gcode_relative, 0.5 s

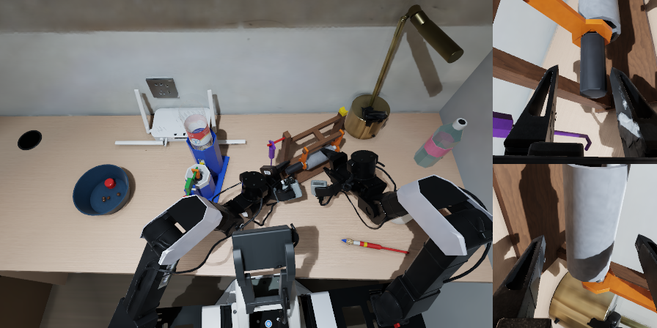R 385 -222 87, 81 31 -51, 47 19 86, 66. L 363 -113 96, 63 -73 -28, -63 -26 -73, 36. Camera 1 15 851, 47 -1 -88, -12 -99 -5

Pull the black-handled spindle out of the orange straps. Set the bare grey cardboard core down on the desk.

T1 G91 G1 X12.2 Y5.1 Z-7.6 A-0.1 B-0.2 C-0.4 S64.8
T2 G91 G1 X7.8 Y-8.9 Z-3.9 A0.1 B0.5 C0.2 S35.7
